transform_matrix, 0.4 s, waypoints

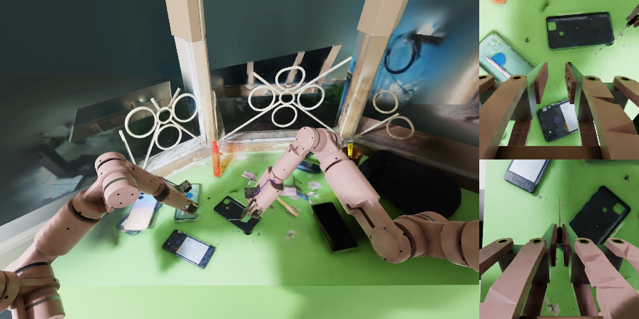R 484 -15 90, -1 42 -91, 100 4 0, 7. L 506 142 105, 34 -35 -87, -71 -70 1, 22. Base. Camera 59 1 699, 75 0 -66, 0 -100 0
right matrix: -0.033 0.999 -0.015 0.484 0.907 0.036 0.419 -0.015 0.420 0.000 -0.908 0.090; gripper: 0.007
left matrix: 0.616 -0.710 0.342 0.506 -0.615 -0.704 -0.354 0.142 0.492 0.008 -0.870 0.105; gripper: 0.022
base: 0.000 0.000 0.000

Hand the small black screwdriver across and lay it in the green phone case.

right matrix: -0.052 0.998 -0.021 0.491 0.906 0.056 0.419 0.016 0.419 0.003 -0.908 0.101; gripper: 0.000
left matrix: 0.308 -0.937 0.166 0.494 -0.813 -0.350 -0.466 0.109 0.495 0.009 -0.869 0.128; gripper: 0.027
base: 0.000 0.000 0.001
